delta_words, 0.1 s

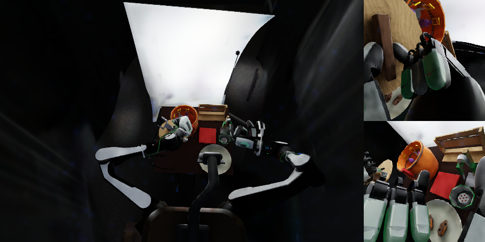R 290 1008 569, -1 64 77, 98 -14 13, 71, tips 43 120 71, 46 24 77, 22 76 6, 35 73 -11, 48 73 -25. L -65 1047 555, -30 95 6, 62 14 78, 13, tips 32 -90 71, 31 -49 73, 20 -73 13, 36 -71 1, 49 -73 -16. Camera 1256, -2 86 51, 100 2 0

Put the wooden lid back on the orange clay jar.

R right 0 tipaway 0 open 4t500499500i500500500 L right 13 up 9 away 35 cw 5 tipright 1 close 13m500500500r500500500
